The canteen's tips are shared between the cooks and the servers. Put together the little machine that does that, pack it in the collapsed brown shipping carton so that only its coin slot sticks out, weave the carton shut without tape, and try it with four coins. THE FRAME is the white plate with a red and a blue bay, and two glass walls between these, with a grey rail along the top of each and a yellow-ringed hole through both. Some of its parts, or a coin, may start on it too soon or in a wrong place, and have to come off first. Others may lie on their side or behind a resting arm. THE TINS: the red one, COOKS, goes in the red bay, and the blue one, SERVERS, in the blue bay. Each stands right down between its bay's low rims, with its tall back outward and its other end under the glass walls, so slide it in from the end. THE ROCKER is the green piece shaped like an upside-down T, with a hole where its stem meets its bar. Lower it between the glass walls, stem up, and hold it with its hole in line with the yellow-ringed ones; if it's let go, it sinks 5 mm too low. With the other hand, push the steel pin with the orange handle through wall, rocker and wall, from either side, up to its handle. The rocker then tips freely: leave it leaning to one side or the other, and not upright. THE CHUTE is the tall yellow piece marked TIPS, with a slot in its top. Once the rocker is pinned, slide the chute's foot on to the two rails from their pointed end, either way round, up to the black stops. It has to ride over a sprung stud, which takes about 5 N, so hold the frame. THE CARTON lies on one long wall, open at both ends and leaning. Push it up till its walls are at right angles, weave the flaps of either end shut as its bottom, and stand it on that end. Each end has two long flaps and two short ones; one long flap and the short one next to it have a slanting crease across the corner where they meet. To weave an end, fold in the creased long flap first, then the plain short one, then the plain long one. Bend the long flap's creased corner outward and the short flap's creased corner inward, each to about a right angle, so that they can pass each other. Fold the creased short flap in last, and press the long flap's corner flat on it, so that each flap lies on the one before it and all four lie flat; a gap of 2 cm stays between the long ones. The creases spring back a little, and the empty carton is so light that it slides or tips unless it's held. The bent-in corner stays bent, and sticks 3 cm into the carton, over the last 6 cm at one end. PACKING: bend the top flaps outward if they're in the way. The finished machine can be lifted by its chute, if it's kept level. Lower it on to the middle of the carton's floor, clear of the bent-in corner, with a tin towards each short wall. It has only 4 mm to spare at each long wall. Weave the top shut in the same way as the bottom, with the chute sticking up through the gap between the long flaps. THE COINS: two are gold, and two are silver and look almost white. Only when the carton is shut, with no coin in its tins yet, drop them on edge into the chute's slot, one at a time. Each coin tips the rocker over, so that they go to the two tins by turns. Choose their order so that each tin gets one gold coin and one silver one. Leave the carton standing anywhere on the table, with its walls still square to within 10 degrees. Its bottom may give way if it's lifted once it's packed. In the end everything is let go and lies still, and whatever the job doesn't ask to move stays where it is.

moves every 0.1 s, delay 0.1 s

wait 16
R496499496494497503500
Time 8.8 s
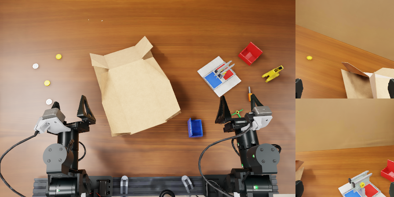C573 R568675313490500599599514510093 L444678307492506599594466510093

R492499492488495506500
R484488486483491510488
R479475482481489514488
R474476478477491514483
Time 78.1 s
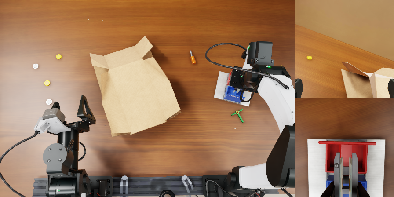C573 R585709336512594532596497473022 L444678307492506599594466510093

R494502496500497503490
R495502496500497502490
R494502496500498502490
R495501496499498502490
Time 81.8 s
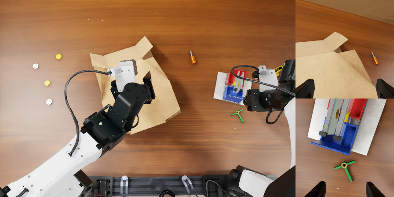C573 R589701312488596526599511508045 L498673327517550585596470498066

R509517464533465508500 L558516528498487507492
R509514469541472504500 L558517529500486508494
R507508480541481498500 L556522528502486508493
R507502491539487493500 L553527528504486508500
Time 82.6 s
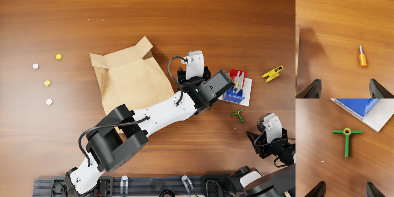C573 R593717294469574560589502545045 L539697344491557582599494516053

R502493509504501502500 L531538517507491506500
R504493508504501501500 L524530516507492505500
R505494508503502500500 L511519520507494502500
R505494508503501500500 L502514525506495500500
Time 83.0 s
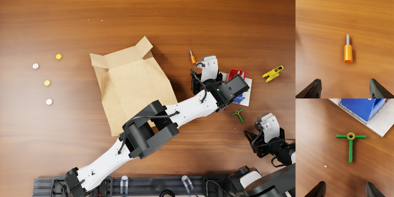C573 R592717295467572561589502546045 L550713349481553582598501522053

R505494507503501500500 L497508518504496501500
R505494507503502500500 L495504512503497502500
R505494507503502500500 L494501508503498502500
R505493507503502500500 L495501506502498503500
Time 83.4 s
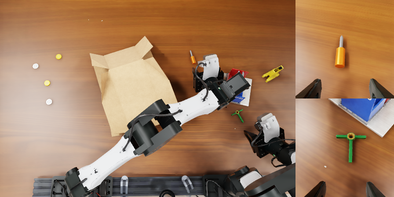C573 R592717295467572561589502546045 L551715352481552583597499523053

R506493508503502500500 L494502505502498503500
R506493508503502500500 L494503504502498503500
R506493508503502500500 L494503505502498503500
R506493508503502500500 L494503505501498503500
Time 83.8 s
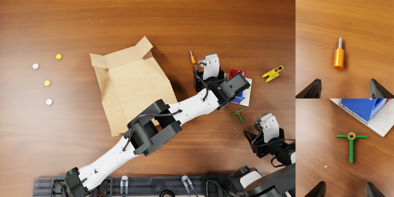C573 R592717295467572561589502546045 L552715353481551584597498523053

R506493508503502500500 L494503504501498503500
R505493506 L494503505501498503500
R505494505 L494503504501498503500
R505495504 L494503504502498503500
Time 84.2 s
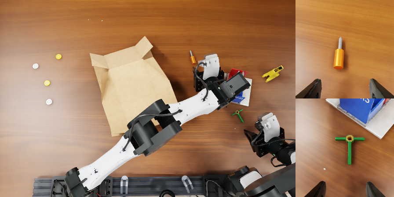C573 R592717295467571562589502545045 L552715353481551584597498523053

R506495504 L494503505502498503500
R506495504 L494503504501498503500
R506496504 L494503504501498503500
R506496504 L495503505501498503500
R506496504 L495503505501498503500
R505496503 L495503505502498503500
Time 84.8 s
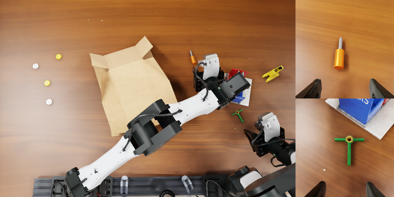C573 R592716296467571563590503544045 L552714353481551584597498523053

R505496503 L494504504502498503500
R505496503 L494505504501498503500
R505496503 L494505504501498503500
R505496503 L490507513501499503495
R504496503 L487509521501500503495
R503498502 L486511520500500504500
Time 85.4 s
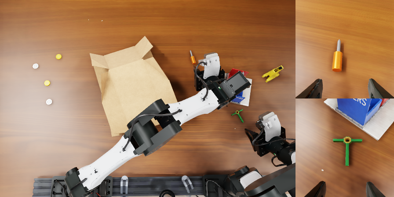C573 R593716296468571563590502544045 L552713355482550585597496523050

R502499501 L483517518498501506500
L486520514498502506500
L488521511497502506500
L489520507497501506500
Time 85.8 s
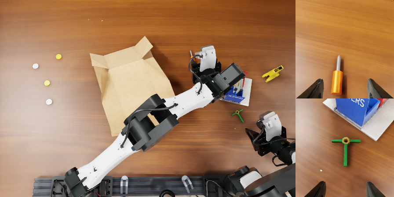C573 R593716296468570563590501544045 L549713361483548586597495523048

L490522505497501505500
L492524504498501505500
L491526503497500505500
L490528503497500506500
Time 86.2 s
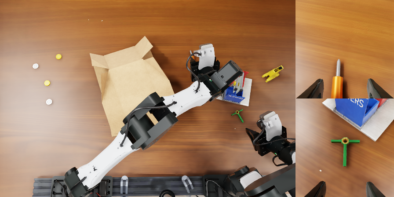C573 R593715297468570563590501544045 L549714363484548586598495521048

L490527504497499505500
L491523504498499504500
L492518503498499504500
L493514502499500503500
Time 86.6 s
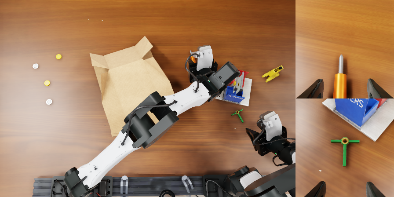C573 R593715297468570563590501544045 L548719364482549585598498521048

L494511502
L493512501499499503500
L492513501498499504500
L492513501498499503500
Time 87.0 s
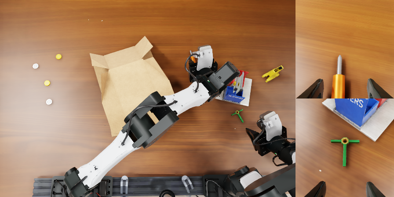C573 R593715297468570563590501544045 L548719364483548586598497521048

L492512501498499503500
L492513501498499503500
L492512501498499503500
L492512501498499504500
L492512501498499504500
L492512501498499503500
L492512501499499503500
L492512501499499503500
L490515502499499503500
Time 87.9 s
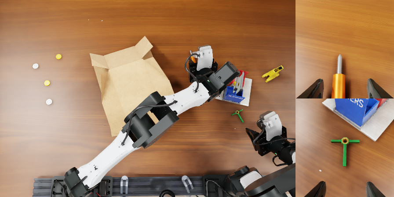C573 R593715297468570563590501544045 L548719364483549586598497521048

L488518502498499504500
L486520501498499504500
L490514501498499504500
L494508499498499504500
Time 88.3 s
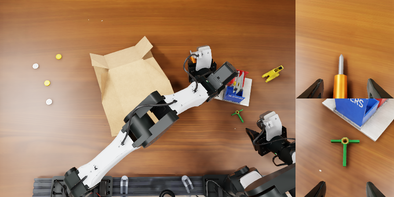C573 R593715297468570563590501544045 L548720364483548586598497521048

L496505500498499503500
L498504501
L500502502
L499503502
